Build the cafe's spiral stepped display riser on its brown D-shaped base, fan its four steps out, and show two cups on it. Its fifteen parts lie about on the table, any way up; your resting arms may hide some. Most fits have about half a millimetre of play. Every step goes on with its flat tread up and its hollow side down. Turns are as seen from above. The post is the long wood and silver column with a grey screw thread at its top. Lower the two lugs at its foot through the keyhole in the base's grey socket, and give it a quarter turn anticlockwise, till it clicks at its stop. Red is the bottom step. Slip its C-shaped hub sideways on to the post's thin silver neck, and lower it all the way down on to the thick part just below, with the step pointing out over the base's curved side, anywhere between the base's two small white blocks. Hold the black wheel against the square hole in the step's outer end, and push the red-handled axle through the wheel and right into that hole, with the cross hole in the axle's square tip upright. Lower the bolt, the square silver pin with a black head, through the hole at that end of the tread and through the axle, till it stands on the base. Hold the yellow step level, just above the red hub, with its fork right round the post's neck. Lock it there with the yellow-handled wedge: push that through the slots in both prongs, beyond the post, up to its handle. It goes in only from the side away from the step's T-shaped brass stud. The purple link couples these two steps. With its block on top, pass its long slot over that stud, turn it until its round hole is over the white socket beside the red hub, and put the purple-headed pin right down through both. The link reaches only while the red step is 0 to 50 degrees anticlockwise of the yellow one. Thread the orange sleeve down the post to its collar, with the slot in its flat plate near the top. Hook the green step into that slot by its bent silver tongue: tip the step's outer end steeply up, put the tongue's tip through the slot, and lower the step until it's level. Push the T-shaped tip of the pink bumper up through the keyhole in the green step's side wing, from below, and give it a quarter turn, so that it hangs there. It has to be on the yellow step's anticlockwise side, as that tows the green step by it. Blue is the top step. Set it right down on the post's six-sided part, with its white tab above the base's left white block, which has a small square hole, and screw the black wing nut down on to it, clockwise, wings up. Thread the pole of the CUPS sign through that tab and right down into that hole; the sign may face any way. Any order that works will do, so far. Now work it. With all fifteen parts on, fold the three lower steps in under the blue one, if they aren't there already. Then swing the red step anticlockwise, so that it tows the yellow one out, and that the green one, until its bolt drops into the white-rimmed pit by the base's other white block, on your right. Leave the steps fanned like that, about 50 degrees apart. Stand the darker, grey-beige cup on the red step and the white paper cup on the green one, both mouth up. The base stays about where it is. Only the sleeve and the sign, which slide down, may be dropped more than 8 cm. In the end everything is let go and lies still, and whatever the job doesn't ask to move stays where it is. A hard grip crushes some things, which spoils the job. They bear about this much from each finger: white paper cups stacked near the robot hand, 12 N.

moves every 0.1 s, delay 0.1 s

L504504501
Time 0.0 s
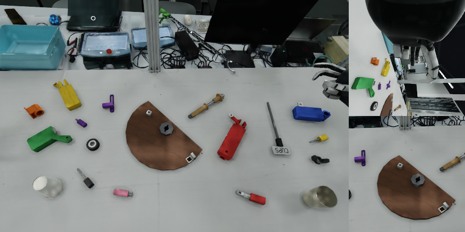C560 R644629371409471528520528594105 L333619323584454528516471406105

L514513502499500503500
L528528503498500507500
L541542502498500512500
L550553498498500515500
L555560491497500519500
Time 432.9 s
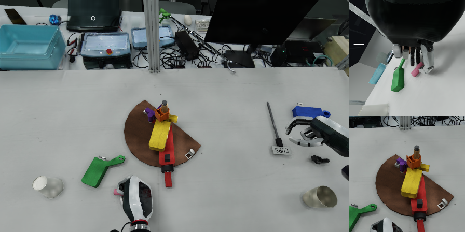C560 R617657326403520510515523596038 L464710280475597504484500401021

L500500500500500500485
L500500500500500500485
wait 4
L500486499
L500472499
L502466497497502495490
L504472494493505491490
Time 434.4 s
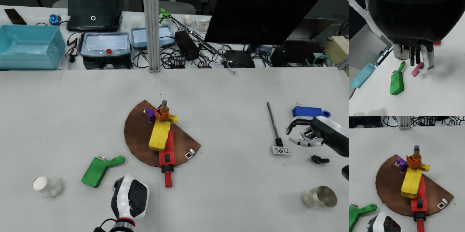C560 R617657326403520510515523596038 L467697276497600491473491404021

L506498492489508483490
L507497491489508483490
L507497491490508484490
L507497491490508484490
L506497492490508484490
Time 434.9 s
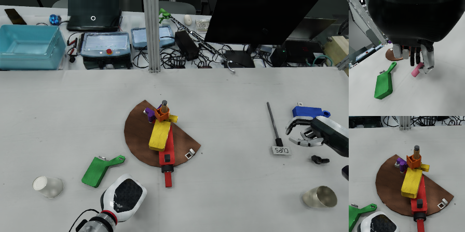C560 R617657326403520510515523596038 L470696272520594473457484411021

L506497492489508483490
L506497491489508484490
L506497491489508484490
L507497491490508484490
L507497492490508483490
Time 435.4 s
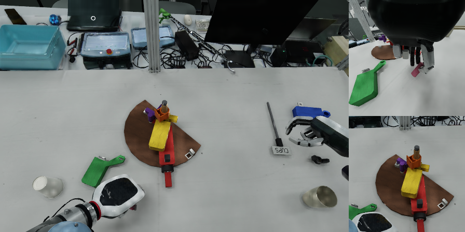C560 R617657326403520510515523596038 L473695268538581455442482420021

L507497492490508483490
L506497492489508484490
L506496491489508484490
L506497491489508484490
L506498492489508483490
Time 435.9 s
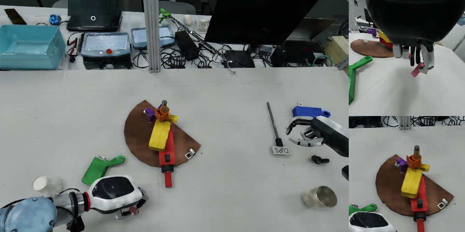C560 R617657326403520510515523596038 L476693264549560437428487431021

L506499492490508484490
L505498493490507485490
L503499495493505490490
L503500496494505491490
L504501495494505491490
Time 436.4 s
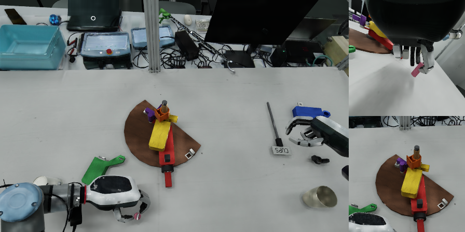C560 R617657326403520510515523596038 L479692260553538424419495441021

L504501495493505489490
L502503497495503493490
L500505499498501497490
L500507500
L500505501
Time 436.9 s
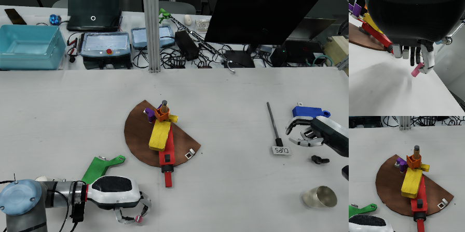C560 R617657326403520510515523596038 L480693258552527419416499446021

L500506499
L501504499
L501505499
L501504500499501499490
L501504500
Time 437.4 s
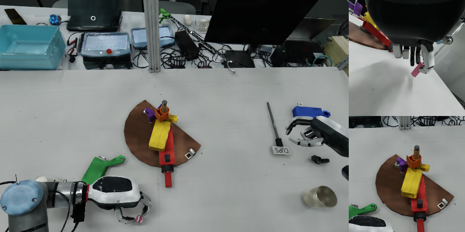C560 R617657326403520510515523596038 L480695258552527419416499446021

L500503499
L500503500
L500503500
L500504500
L501503500
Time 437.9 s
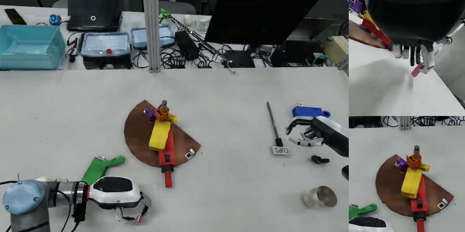C560 R617657326403520510515523596038 L480696258552526419416500446021

L501504499
L501504499
L501504499
L500503500
L501502499
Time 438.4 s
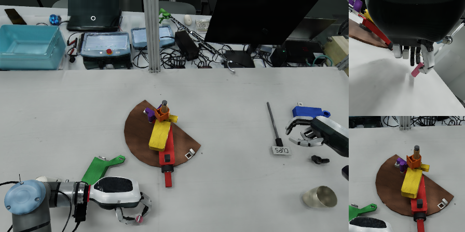C560 R617657326403520510515523596038 L480698258552526419416500446021

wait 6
L500501500
L500502500
L500503500
L500503500
L500503500501500499490
L500502500
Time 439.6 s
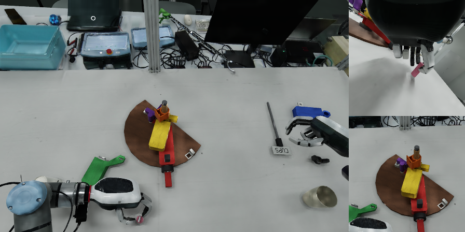C560 R617657326403520510515523596038 L480699258552526419416500446021

L499503500
L499503500
L499504500
L499503500
L500503500
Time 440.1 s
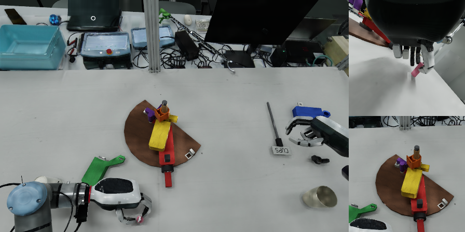C560 R617657326403520510515523596038 L480700258552527419416501446021

L500502500501500501490
L500503500
L500503500
L500502500
L500503500
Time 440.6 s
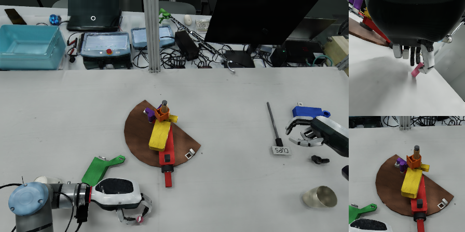C560 R617657326403520510515523596038 L480701258552528419416501446020

L500502500
L500503500
L500500500
hold
L499499500
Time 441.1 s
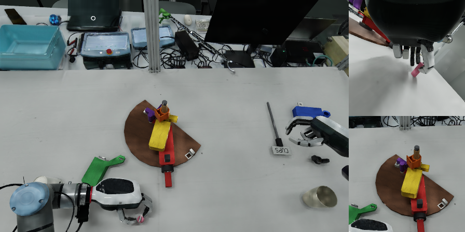C560 R617657326403520510515523596038 L481702258552528419416501446020

hold
L499499500500500500514
L499499500500500500511
L499499500500500500510
hold
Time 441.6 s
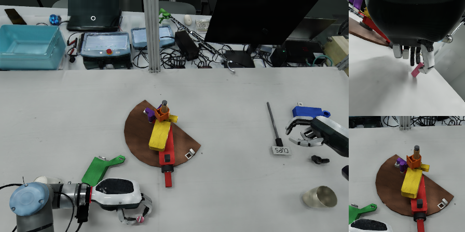C560 R617657326403520510515523596038 L481702258552528419416501446021

hold
hold
L499499502500500500522
L497499505500500500522
L495490508500500500514
L494482510500500500506
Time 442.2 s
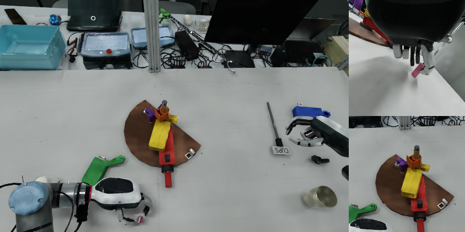C560 R617657326403520510515523596038 L480701259552528419416501446037

L493475511
L493475511
L493475511
L493475511
L496484507
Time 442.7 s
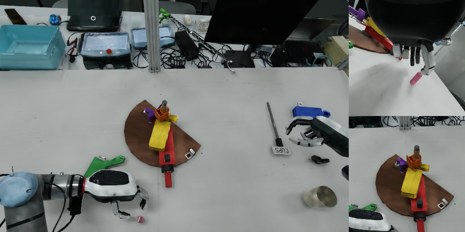C560 R617657326403520510515523596038 L477691264552528419416501447038

L498493503
hold
hold
L490483510495499498507
L480465520490498496507
L472451528486497495509
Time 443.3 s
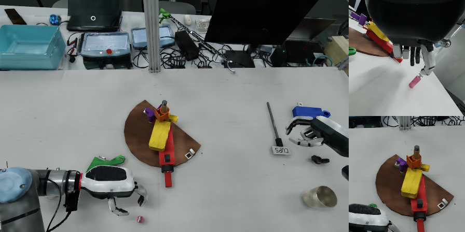C560 R617657326403520510515523596038 L474685267552524418416500446040

L473451528486497495508
L473451528486497495510
L472451528486497495508
L472451528486497495509
L472451528485498495508
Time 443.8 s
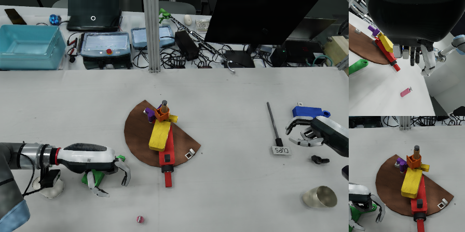C560 R617657326403520510515523596038 L462663279557502418418494443049

L473451528486498495506
L472452528485497495505
L472452528486497496500
L472452528485497496500
L482470518491498497500
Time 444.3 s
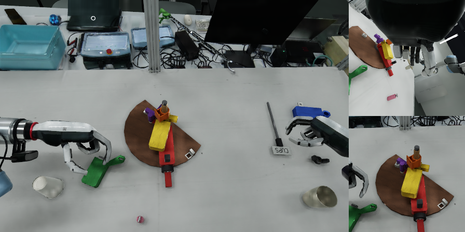C560 R617657326403520510515523596038 L450641291560479423420487442052

L492487508496499498500
hold
hold
hold
L501502503
L502505509
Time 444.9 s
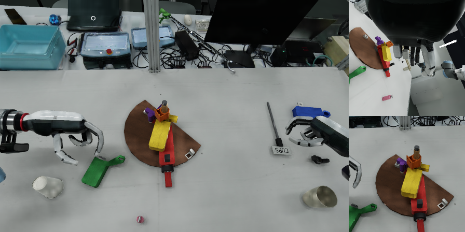C560 R617657326403520510515523596038 L447635295560473425420485441052

L505510519499500500500
L507514529498500500500
L510518539497500500500
L512520547497500500500
L515521553496500499500
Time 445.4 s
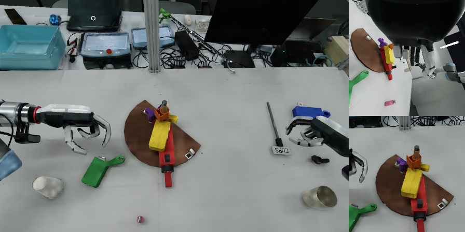C560 R617657326403520510515523596039 L450641306560471425420483442052

L517521558496499499500
L518520562495499499500
L520518565496499500500
L521515566495500500500
L522511565495500500500
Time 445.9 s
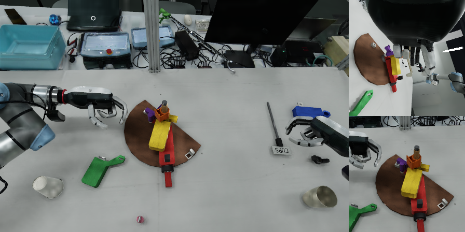C560 R617657326403520510515523596039 L458651332561466428421480442052

L521507563495500499500
L521502560495500499500
L521499557495500499500
L521494552495500500500
L519492547496499500500
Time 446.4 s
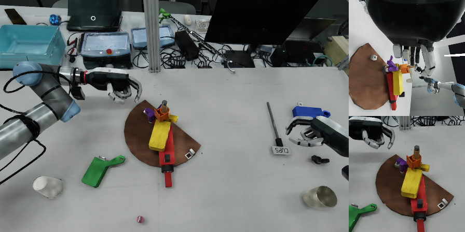C560 R617657326403520510515523596039 L467654359560459431421476444052

L517488541496499500500
L515487536496499499500
L514486530496500499500
L511487524
L509488519498500500500
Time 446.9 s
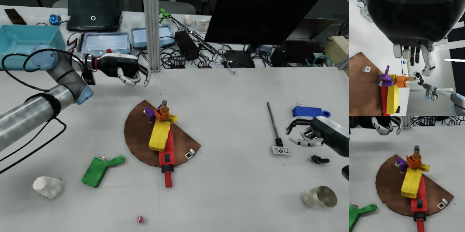C560 R617657326403520510515523596039 L475650376561454435421473445052

L506490513
L504493508
L501495504
L499497502
L499498502
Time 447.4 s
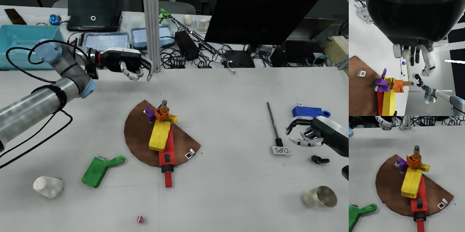C560 R617657326403520510515523596039 L477647380561454436421472446052

L499498501
L499499501
L499498501
L499500501
R495494499503496494506
